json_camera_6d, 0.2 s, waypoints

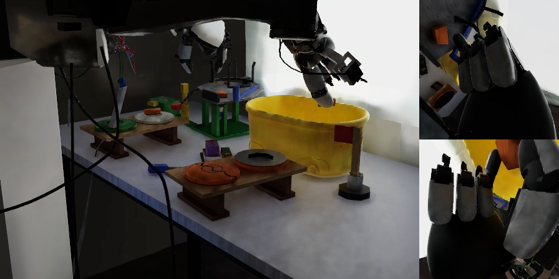R 260 -88 1115, 4 93 35, -24 35 -90, 30, tips 34 102 74, 35 47 79, 22 77 10, 38 76 -3, 52 74 -17. L -17 -197 1379, 0 95 30, 99 -3 10, 57, tips 31 -109 76, 32 -26 80, 21 -71 12, 36 -70 -1, 51 -70 -13. Camera 438, 0 -95 -30
{"right": {"position": [0.260, -0.088, 1.115], "rotation": [0.969, 0.051, -0.241, -0.243, 0.352, -0.904], "gripper": 0.030, "thumb": [0.034, 0.102, 0.074], "index": [0.035, 0.047, 0.079], "middle": [0.022, 0.077, 0.010], "ring": [0.038, 0.076, -0.003], "little": [0.052, 0.074, -0.017]}, "left": {"position": [-0.017, -0.197, 1.379], "rotation": [-0.107, -0.303, 0.947, 0.994, -0.030, 0.103], "gripper": 0.057, "thumb": [0.031, -0.109, 0.076], "index": [0.032, -0.026, 0.080], "middle": [0.021, -0.071, 0.012], "ring": [0.036, -0.070, -0.001], "little": [0.051, -0.070, -0.013]}}

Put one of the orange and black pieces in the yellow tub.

{"right": {"position": [0.259, -0.095, 1.145], "rotation": [0.974, 0.059, -0.218, -0.225, 0.351, -0.909], "gripper": 0.000, "thumb": [0.034, 0.102, 0.074], "index": [0.035, 0.047, 0.079], "middle": [0.022, 0.077, 0.010], "ring": [0.038, 0.076, -0.003], "little": [0.052, 0.074, -0.017]}, "left": {"position": [-0.017, -0.197, 1.379], "rotation": [-0.108, -0.305, 0.946, 0.994, -0.030, 0.104], "gripper": 0.055, "thumb": [0.031, -0.109, 0.076], "index": [0.032, -0.026, 0.080], "middle": [0.021, -0.071, 0.012], "ring": [0.036, -0.070, -0.001], "little": [0.051, -0.070, -0.013]}}
